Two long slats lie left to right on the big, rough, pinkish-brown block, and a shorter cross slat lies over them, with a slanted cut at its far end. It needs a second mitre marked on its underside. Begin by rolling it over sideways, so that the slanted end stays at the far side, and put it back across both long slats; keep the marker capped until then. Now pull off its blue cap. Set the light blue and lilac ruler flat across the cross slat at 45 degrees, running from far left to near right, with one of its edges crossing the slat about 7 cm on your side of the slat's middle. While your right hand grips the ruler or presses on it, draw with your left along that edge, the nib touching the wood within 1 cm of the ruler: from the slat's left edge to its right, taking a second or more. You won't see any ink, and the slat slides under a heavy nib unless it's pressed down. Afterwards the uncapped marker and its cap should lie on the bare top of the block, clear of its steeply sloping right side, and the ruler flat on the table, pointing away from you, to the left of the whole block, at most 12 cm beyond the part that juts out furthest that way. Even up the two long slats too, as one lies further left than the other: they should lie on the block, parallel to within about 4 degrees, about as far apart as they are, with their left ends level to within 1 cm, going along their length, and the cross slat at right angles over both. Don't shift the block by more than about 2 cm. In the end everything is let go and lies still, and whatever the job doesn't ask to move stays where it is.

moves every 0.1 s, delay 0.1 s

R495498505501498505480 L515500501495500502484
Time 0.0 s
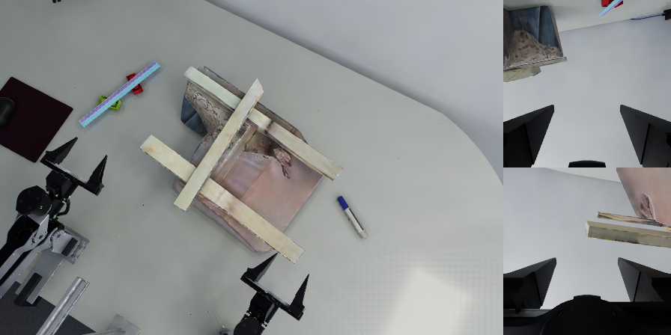C572 R523769277556501583418516555088 L393769350548501588413484547088

R491498509502496511480 L531502502490500504484
R488497511501495513488 L544504500488504505490
R489498511501496513500 L546506500487503507500
R488498512501495513500 L546507501486503507500
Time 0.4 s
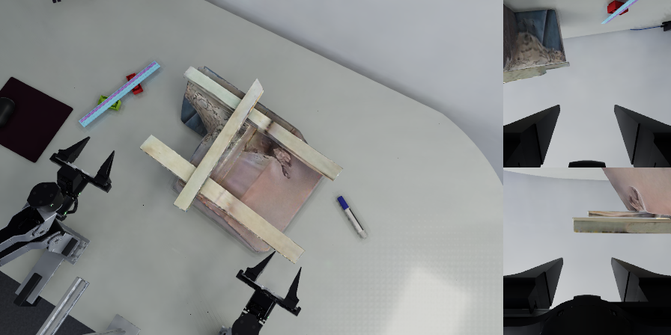C572 R519767280551506586414500551068 L403769352544514589412487546072

R488499512500495513500 L545504501487503507500
R488498512500495513500 L542503502488501507500
R488499512501495513500 L542504502488501507500
R489499511501495512500 L541504502488501506500
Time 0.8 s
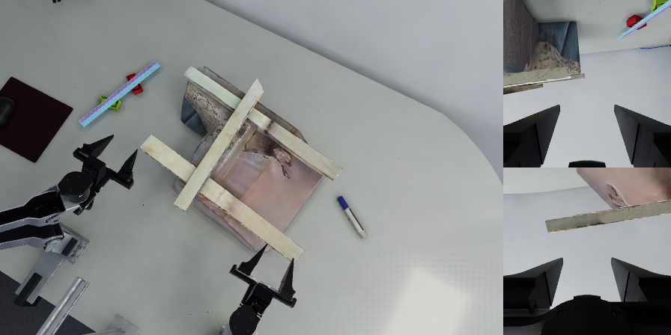C572 R515766284544511589412485545068 L416769353544529585413489548072

R488499511501495512500 L541503502488500506500
R488497512501495513500 L541502502488500506500
R488498512500495513500 L541502502489501506500
R488499512500495513500 L541502502489501506500
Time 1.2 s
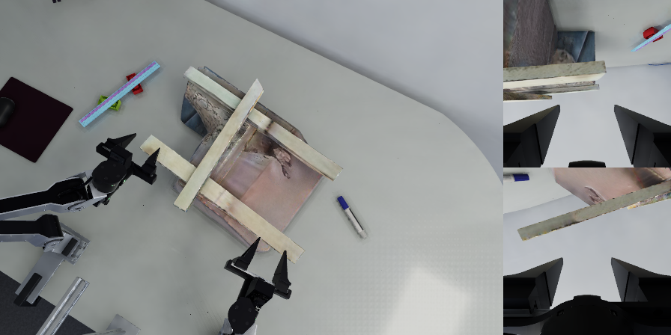C572 R510764288535515592413469538068 L431770354541545580413492549072

R487499512501495513500 L542503502488501506500
R488499512501495512500 L542502502488500505500
R488498512501495512500 L542502502488500505500
R488497512502495513500 L543502501488501505500
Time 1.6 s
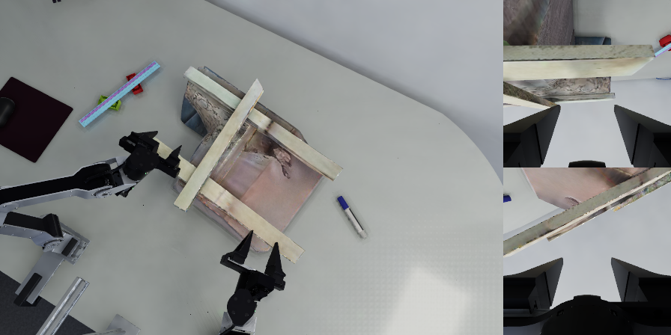C572 R505763293525520595419451531068 L446770356536561571413494549072

R488497512502495513500 L541502502489501505500
R488497512501495513500 L541503502489500505500
R488497512501495512500 L542503502488500504500
R489497511501495511500 L540503501489500504500
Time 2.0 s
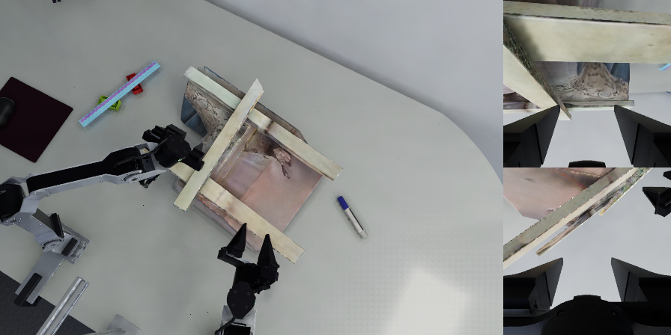C572 R500761297516521597426438525068 L459770357532572562413496549072

R493499507501497507500 L527502501493500503500
R495500506501498506500 L522503500494500502500
R495499506501498507500 L520503499494500502500
R495500506500498506500 L521502500494501502500
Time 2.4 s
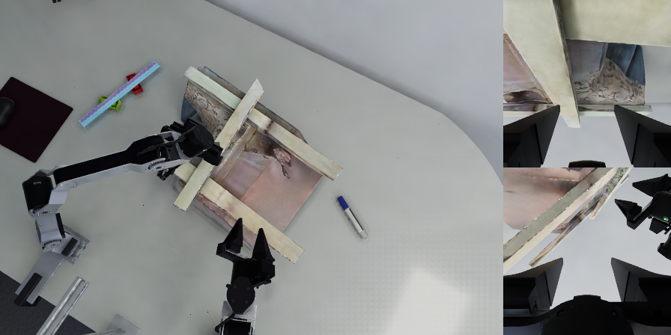C572 R497760300509520598433429520068 L469770358529579554413498549072

R496500505500498505500 L518503500495501502500
R496500504500498504500 L515503499496500501500
R497500503500499503500 L512503499496500501500
R498500503500499503500 L510504499496500501500
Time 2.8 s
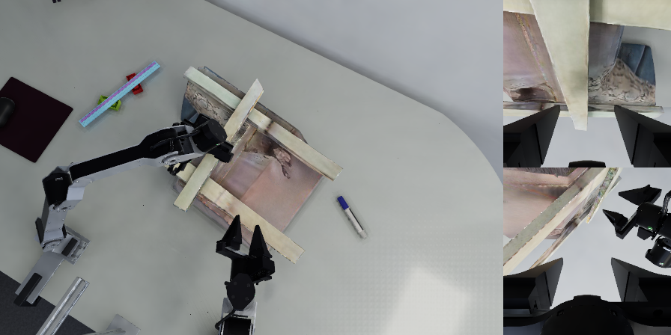C572 R495760301506520598436426519068 L474770358528582550413499549072

R498500503501499503500 L510504499497500501500
R498500503501499504500 L510504498497500501500
R498501503500499503500 L509503498497500501500
R499503502 L506503498
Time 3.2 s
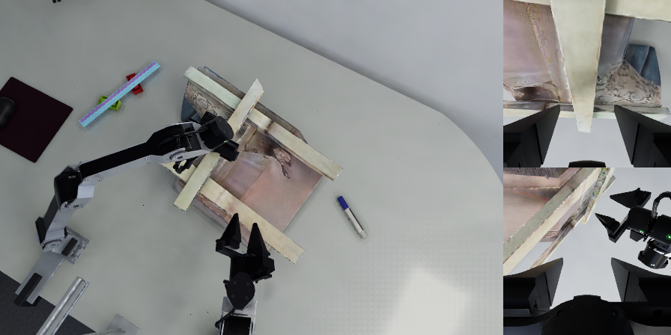C572 R494759302503519598438423517068 L477770359526584548413500549072

R500502501 L504503498
L502504498
L501504498
L501504498
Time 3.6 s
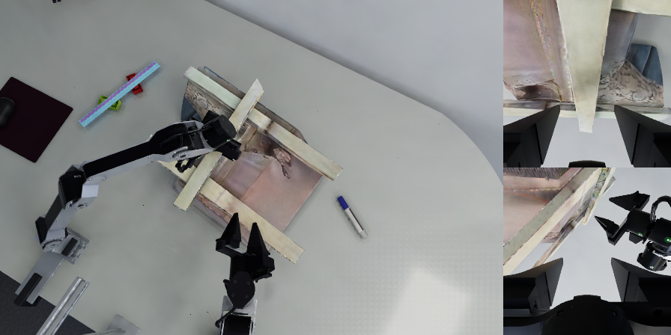C572 R494759302503519598439423517068 L478770359526584547413500549072

L501504497
L501503498
hold
hold
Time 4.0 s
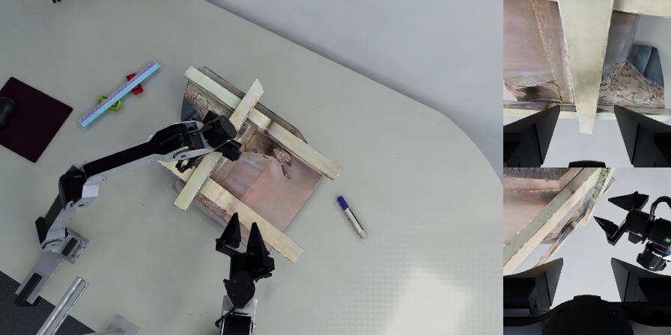C572 R494759302503519598439423517068 L478770359526584547413500549072

hold
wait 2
R493497506501497508500 L503509504
R486494513503495516500 L505518509
R483493517503494518500 L508524513
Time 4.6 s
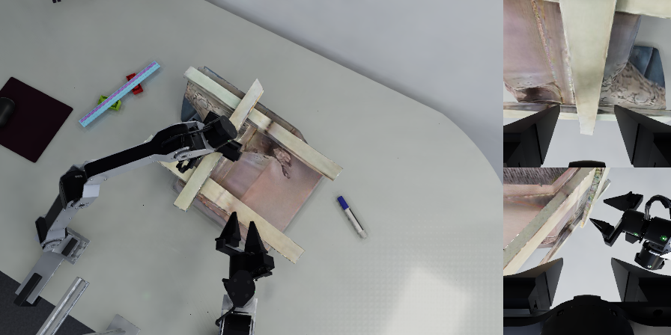C572 R492759304499518598445418515068 L479772359527584547413501549072

R482494517503493518500 L507527515
R489497511501495510500 L504518511500501501460
R496500504 L501507506500501500460
L501501503500500499463
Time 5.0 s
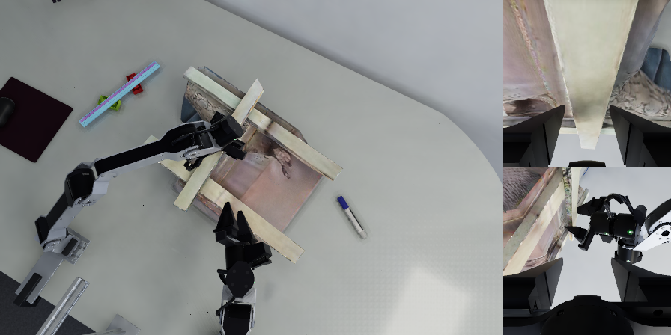C572 R487757309489514598461408509068 L480781362525586545413499550040

L501497502501500499482
L501496502501500499485
L501497502501500499485
L501498502501500499485
R493497507502497508500 L501488501499500496490
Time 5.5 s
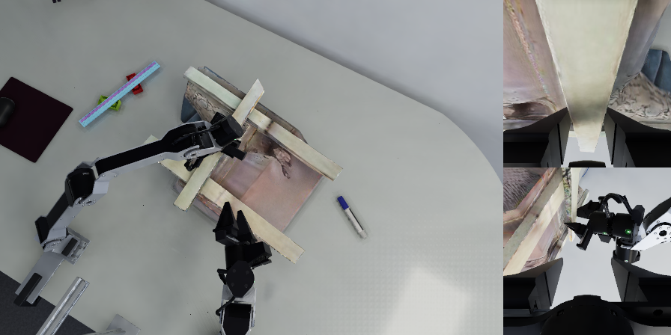C572 R487756309489514598461408509068 L481781362526585545413499550037

R486494513503495515500 L500478500497500494490
R482495517503493518500 L499477499493500488490
R482496517503493518500 L499479498491500484490
R482496518503493518500 L497483498490499483490
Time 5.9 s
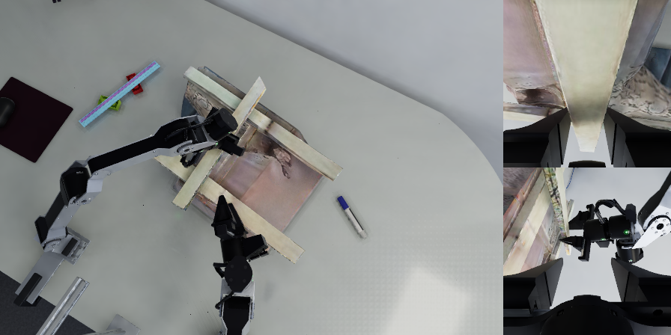C572 R480753314478505597484401502068 L482774361539584538415516551037

R482497518502493518500 L496488497490499484490
R489500511501495510500 L496489497490500484490
R496503505500498503500 L496489497490500483490
R500502501 L496489498489499484490
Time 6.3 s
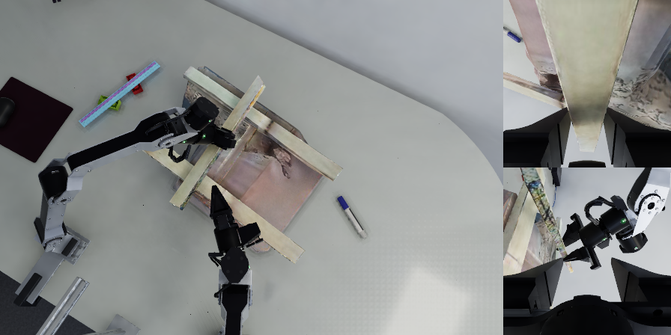C572 R476752318471499596499400499068 L482771360555579527421539547037

L496488497489500484490
L497487497490500483490
L497488497490500483490
L496489497490500484490
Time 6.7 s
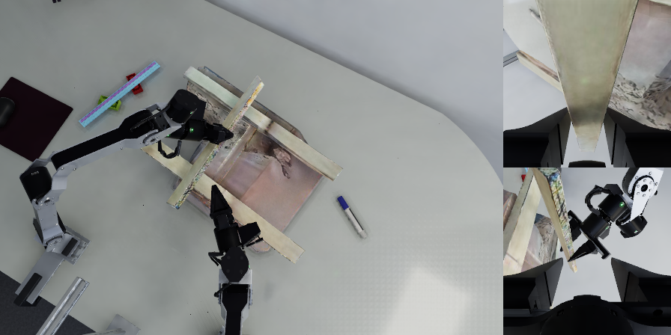C572 R476752318471499596500400499068 L482766358572567516433563540037

L496489497490500484490
L497489497490500484490
L497489497490500483490
L497489497490500483490
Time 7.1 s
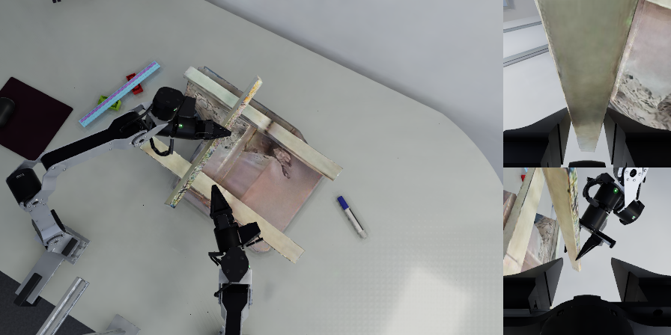C572 R476752318471499596500400499068 L481762357586550508450581529037

L496490497490500484490
R496500513 L497490496490501484490
R492500526 L497490496490501484490
R490501535 L497490496490501484490
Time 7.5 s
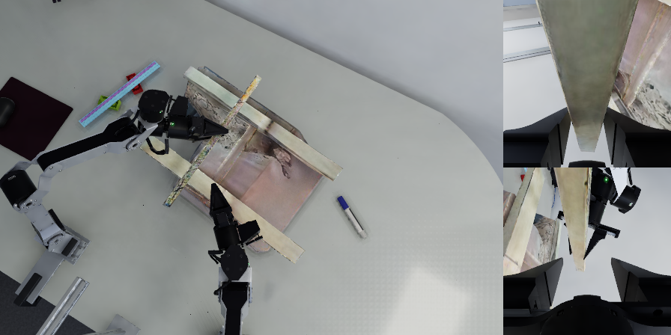C572 R474752322471499596500400499068 L481756355596526501474595515037

R489501536 L497491496490500484490
R490502536 L498491496490500484490
R490501533 L498493496491501485490
R493501523 L499498498494501490490
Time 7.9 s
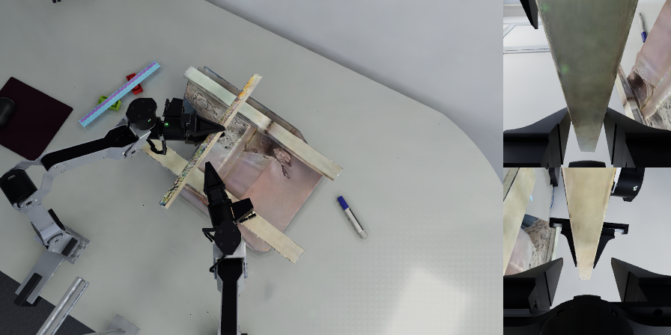C572 R471752335471499596500400499068 L480751354600503499497600502037

R494500519 L499502500498500497490
R495500517 L500502500
R496499516
R497500510
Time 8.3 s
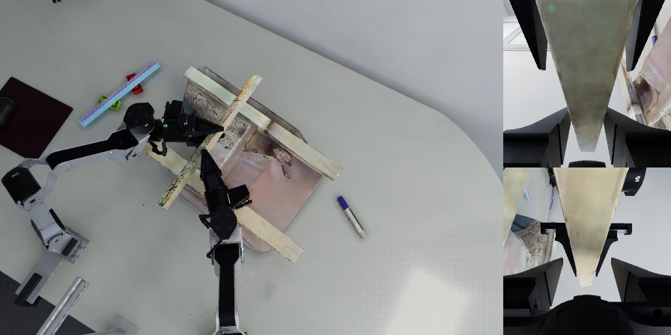C572 R469752340471499596500400499068 L480752354600500499500600500037

R498499508
R498500508
R498500508
R497500508
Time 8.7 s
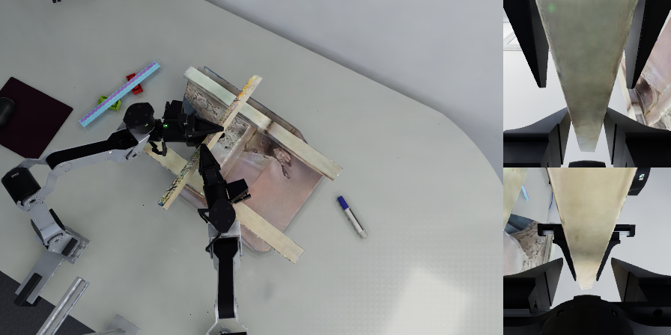C572 R468752343471499596500400499068 L480752354600501499499600500037

R497499508
R497499509
R498500506
R499501503499500500460
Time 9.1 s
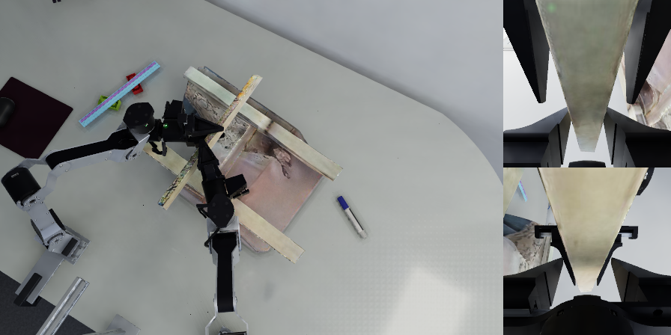C572 R467752346471499596500400499068 L480751354600500499500600500037

R500500501499500500460
R500499500500500500468
R500499500500501500485
R500500500500501500485
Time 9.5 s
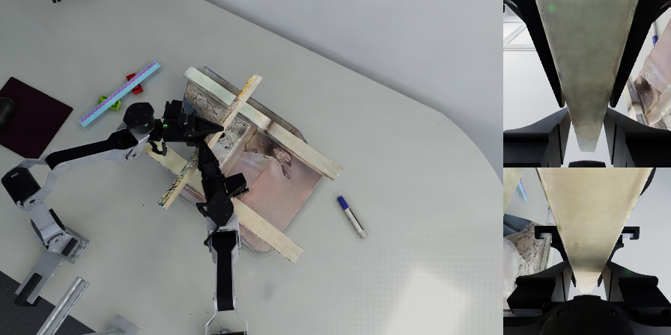C572 R467752347471499596500400499038 L480751354600500499500600500037

R500499500500500500485
hold
hold
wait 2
L500501500500501500533
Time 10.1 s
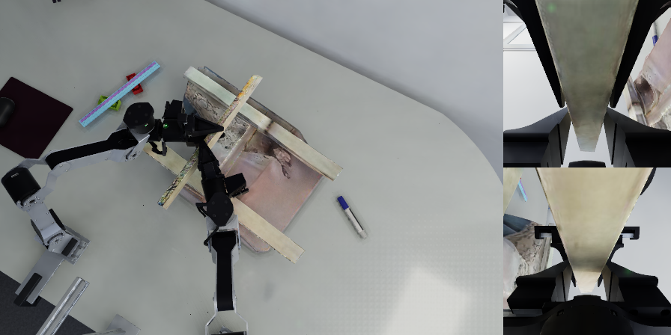C572 R467752347471499596500400499038 L480751354600500499500600500037

L500501500500500500533
L500501500499500500525
L500502500499500500506
hold
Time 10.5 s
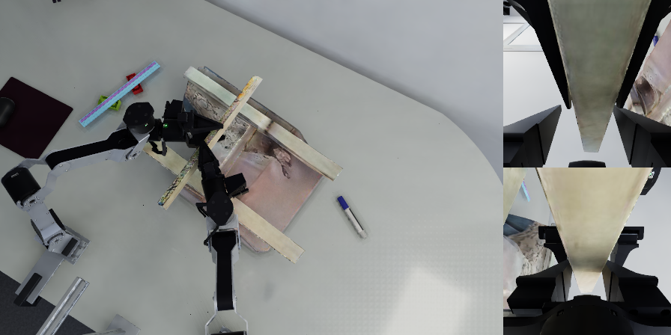C572 R467753347471501596500400501038 L480751354600500498500600500069

hold
hold
L485500501
L470500501
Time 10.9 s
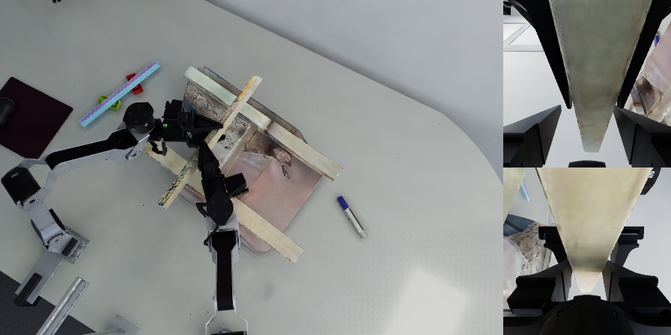C572 R467753347471501596500400501038 L479751353600500498500600500069

L469500503
L473501502504502500505
L474505500508506501505
R500504501496500493490 L478507501513509502500
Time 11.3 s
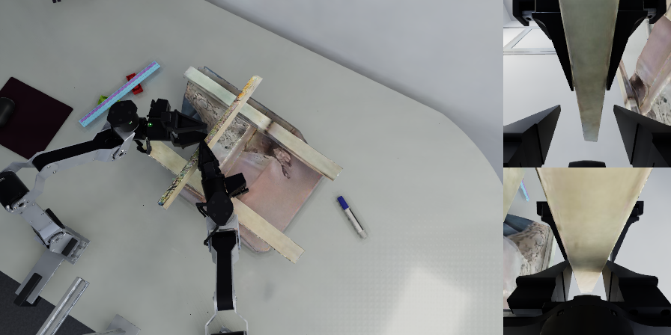C572 R467753347471500596500400500038 L468752353600500493500600506073

R501508502491501486490 L483507502515510503500
R501508502488501484490 L486509502515511503500
R501506502488501484490 L487507503515511503500
R500505502489500484490 L487508504515511503500
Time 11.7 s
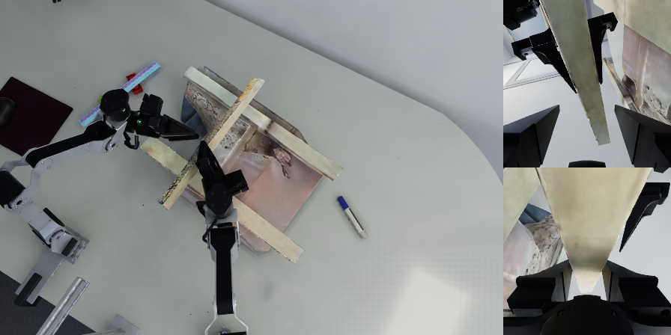C572 R468757348474520594479403515038 L462755353597508478499595530073

R500506503488500484490 L488508503514511504500
R500507503488501484490 L488508503514511504500
R499507503488501484490 L488507502513512504500
R498510503488500484490 L488506502513512503500
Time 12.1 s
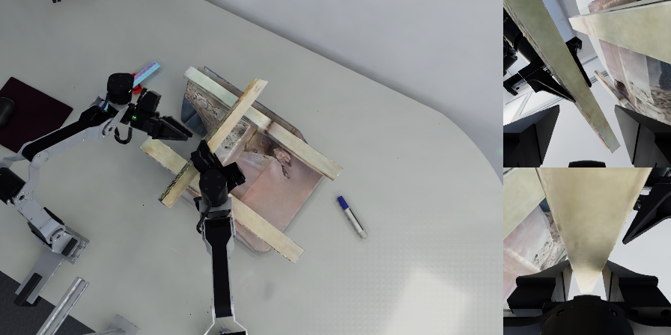C572 R468759348481537591461412527038 L457758352593518467501587549073

R499511503487500484490 L488507503513511503500
R500512503487500484490 L488507503513511504500
R499511503487500484490 L488507503513511505500
R499511503487500483490 L488507503514511505500
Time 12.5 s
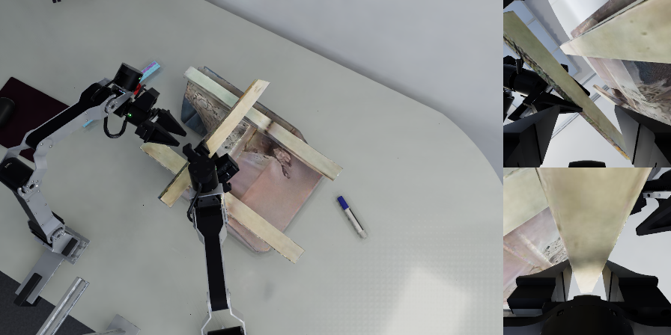C572 R469763349492554584443429540038 L452762352585529457508574567073

R499511503487500483490 L488508503514511504500
R499511503487500484490 L488508503514512504500
R499512503487500484490 L488509503514512504500
R499512503487500483490 L488508502515511504500
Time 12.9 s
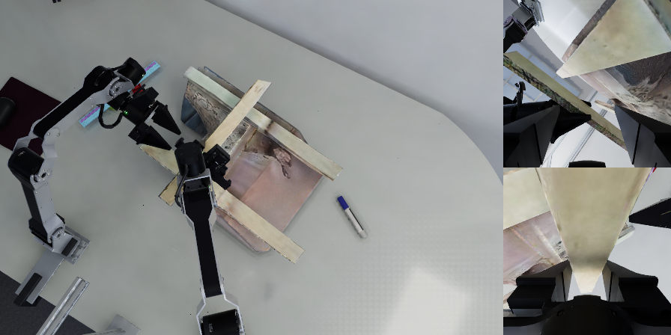C572 R470766350507567574429451551038 L447765352575544451518558580073

R500512503487500483490 L488508502515511503500
R499513503487500483490 L487507501515511503500
R500513503487500483490 L487508501515511503500
R499513503486500483490 L487508500516512503500
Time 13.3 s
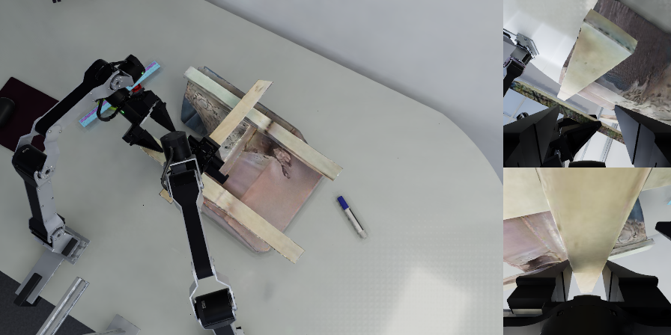C572 R471770351526574562421480557038 L442769353564560452531538587073

R500513503486500483490 L487508500516512504500
R499509502492500489490 L487507500515512504500
R498506501496500496490 L488506499516512503500
R500503498 L489506498515511502500
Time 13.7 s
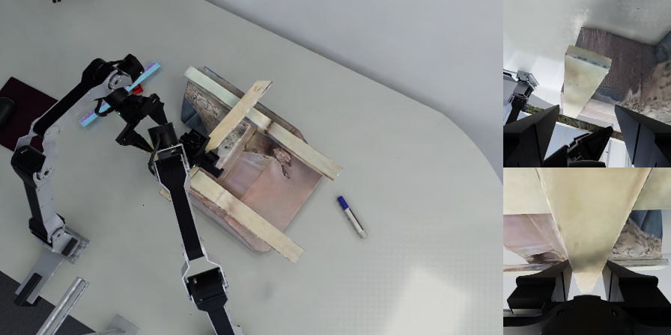C572 R470774352537576553419498559038 L436773354553573457544520588073

R501500498 L491504498513510501500
R501502497 L492505499510508502500
R501502497 L495503499506505501500
R501502498 L496503499506504501500
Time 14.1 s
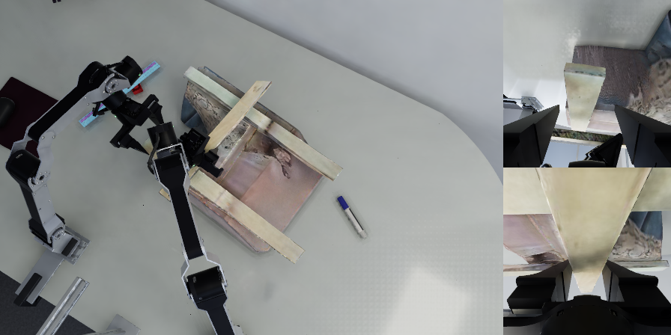C572 R470773352537576553419499559038 L433774354547580462552510585073

L495504499507506501500
L494504499509507501500
L494504499508506502500
L496502499505504501500
